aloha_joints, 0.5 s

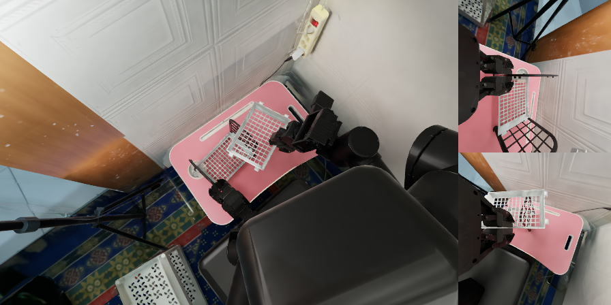R joints 31 -1 -11 -128 -102 28 -78, 251 -217 274, 25 13 -96, -91 -32 -28, 2. L joints 4 5 -55 -60 31 -16 47, 295 22 109, 76 8 -65, 10 -99 0, 5. Camera 173 48 1153, 18 -14 -97, -65 -76 -1
[0.067, 0.090, -0.967, -1.054, 0.542, -0.283, 0.813, 0.06, 0.534, -0.010, -0.187, -2.237, -1.782, 0.484, -1.367, 0.03]

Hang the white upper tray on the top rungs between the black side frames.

[0.067, 0.090, -0.967, -1.054, 0.542, -0.283, 0.813, 0.00, 0.490, -0.012, 0.042, -2.226, -1.700, 0.182, -1.377, 0.00]
